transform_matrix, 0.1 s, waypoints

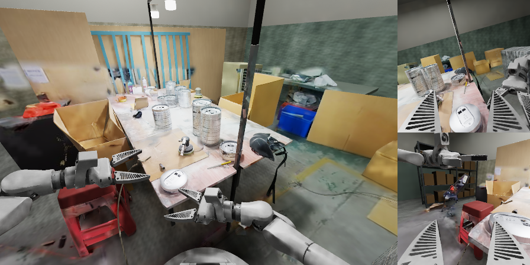R 306 134 60, 28 95 -17, 96 -28 0, 119. L 369 252 218, 50 -84 -19, -85 -45 -26, 119. Base. Camera -118 26 640, 87 1 -50, 0 -100 -1
right matrix: 0.048 0.960 0.277 0.306 0.166 -0.281 0.945 0.134 0.985 0.001 -0.173 0.060; gripper: 0.119
left matrix: -0.138 -0.853 0.504 0.369 -0.293 -0.451 -0.843 0.252 0.946 -0.264 -0.187 0.218; gripper: 0.119
base: 0.000 0.000 0.000

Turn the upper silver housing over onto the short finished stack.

right matrix: 0.053 0.958 0.282 0.307 0.170 -0.287 0.943 0.135 0.984 -0.002 -0.178 0.060
left matrix: -0.138 -0.853 0.503 0.369 -0.294 -0.450 -0.843 0.252 0.946 -0.265 -0.189 0.218
base: 0.019 -0.005 -0.006
